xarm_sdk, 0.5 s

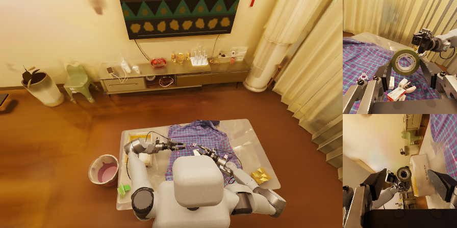R 467 -145 205, 61 79 -5, -12 3 -99, 72. L 492 -27 205, 2 -99 -13, -91 -7 41, 47. Camera -117 70 1427, 62 0 -78, -4 -100 -3
right.set_servo_cartesian([467.4, -145.0, 205.1, -92.8, 6.8, -38.3])
right.set_gripper_position(613)
left.set_servo_cartesian([492.0, -27.4, 205.5, 107.1, -64.3, -14.5])
left.set_gripper_position(400)

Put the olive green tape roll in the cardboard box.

right.set_servo_cartesian([458.5, -177.2, 203.5, -93.0, 6.9, -38.6])
right.set_gripper_position(610)
left.set_servo_cartesian([494.7, 49.2, 205.3, 128.3, -51.2, -19.7])
left.set_gripper_position(19)
